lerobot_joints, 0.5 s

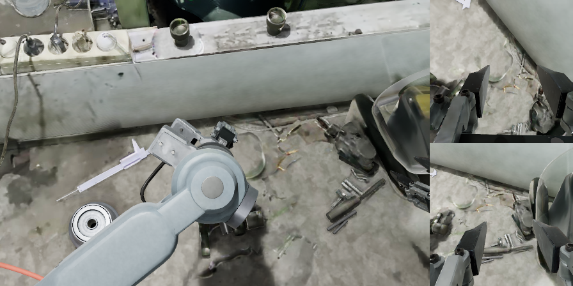R joints -109 49 48 125 34 -34 -11, 350 -299 290, 67 25 -70, 35 -94 0, 49. L joints 32 -64 32 -106 -109 -20 -75, 468 4 251, 51 -12 -85, 60 -67 45, 48. Camera 111 70 1201, 35 -7 -93, -19 -98 0
{"right_j1.pos": -109.1, "right_j2.pos": 48.7, "right_j3.pos": 47.5, "right_j4.pos": 124.8, "right_j5.pos": 34.2, "right_j6.pos": -33.7, "right_j7.pos": -11.3, "right_grip.pos": 48, "left_j1.pos": 32.2, "left_j2.pos": -64.3, "left_j3.pos": 32.2, "left_j4.pos": -105.6, "left_j5.pos": -108.5, "left_j6.pos": -20.1, "left_j7.pos": -75.2, "left_grip.pos": 48}

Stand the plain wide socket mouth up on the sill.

{"right_j1.pos": -109.1, "right_j2.pos": 48.7, "right_j3.pos": 47.5, "right_j4.pos": 124.8, "right_j5.pos": 34.2, "right_j6.pos": -33.7, "right_j7.pos": -11.3, "right_grip.pos": 48, "left_j1.pos": 41.9, "left_j2.pos": -63.9, "left_j3.pos": 26.7, "left_j4.pos": -103.1, "left_j5.pos": -117.4, "left_j6.pos": -24.2, "left_j7.pos": -66.1, "left_grip.pos": 48}
